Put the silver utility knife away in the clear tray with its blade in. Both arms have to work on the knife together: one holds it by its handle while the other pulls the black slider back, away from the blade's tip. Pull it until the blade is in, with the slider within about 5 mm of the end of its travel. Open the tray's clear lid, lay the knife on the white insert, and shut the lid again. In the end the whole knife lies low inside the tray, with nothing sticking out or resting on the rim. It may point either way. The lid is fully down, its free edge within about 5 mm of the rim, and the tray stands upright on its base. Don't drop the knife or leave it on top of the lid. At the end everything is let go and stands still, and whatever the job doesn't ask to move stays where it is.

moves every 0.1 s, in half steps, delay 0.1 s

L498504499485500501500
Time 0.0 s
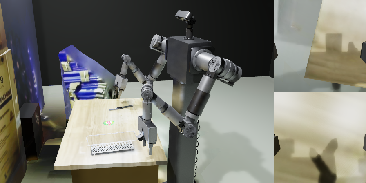C520 R459703775473596489464500593080e523693805 L513700574501600500467500594080e568678586

L494506500471502502500
L497506503467504503500
L497504501466502505500
L497502503468502506500
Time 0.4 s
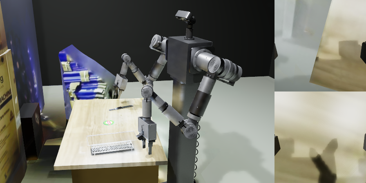C520 R459703775473596489464500593080e523693805 L512701573500598480467519593080e571679586

L497502503468504507500
L497500501467504509500
L499498502469504510500
L501498503470506513500
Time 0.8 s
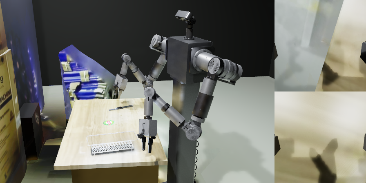C520 R459703775473596489464500593080e523693805 L512702573494590457467539586080e575682586

L501498503469506514500
L503498503471506515500
L504498506472508518500
L505498510474510518500e548524509
